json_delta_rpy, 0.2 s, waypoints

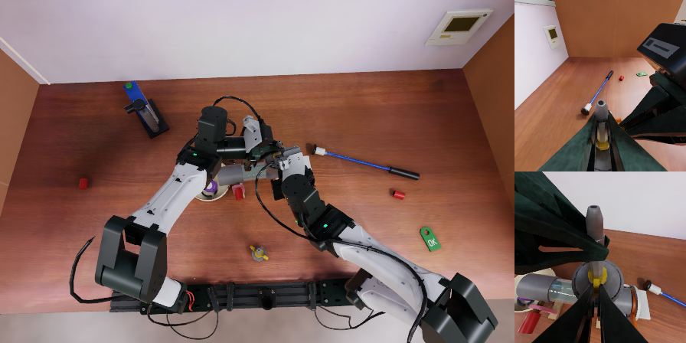R 324 -53 192, 87 23 -44, 25 -97 0, 6. L 355 -43 228, 10 -96 -26, -99 -11 1, 14. Camera 37 15 903, 35 0 -94, -4 -100 -1

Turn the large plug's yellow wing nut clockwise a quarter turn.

{"right": {"position": {"x": 7.2, "y": -2.7, "z": -0.1}, "rotation": {"roll": -1.6, "pitch": -1.0, "yaw": -10.6}, "grip": 0.00}, "left": {"position": {"x": 0.3, "y": 0.0, "z": 0.0}, "rotation": {"roll": 0.0, "pitch": -0.2, "yaw": 0.0}, "grip": 0.00}}
